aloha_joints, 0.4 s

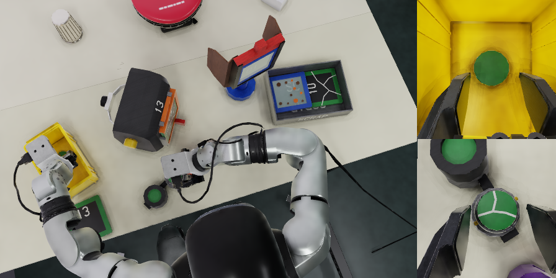R joints -75 -37 80 -7 59 38 15, 229 62 47, 0 64 -77, 100 -1 0, 51. L joints -49 54 -22 44 -71 56 15, 348 334 31, 49 15 -86, 33 -94 2, 47. Camera 81 20 955, 23 -7 -97, -28 -96 0
[-0.858, 0.949, -0.380, 0.761, -1.237, 0.970, 0.260, 0.57, -1.312, -0.637, 1.405, -0.131, 1.029, 0.669, 0.258, 0.62]

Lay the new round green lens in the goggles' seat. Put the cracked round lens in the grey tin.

[-0.928, 0.894, -0.455, 0.922, -1.137, 0.898, 0.146, 0.55, -1.308, -0.634, 1.412, -0.124, 1.017, 0.663, 0.267, 0.62]
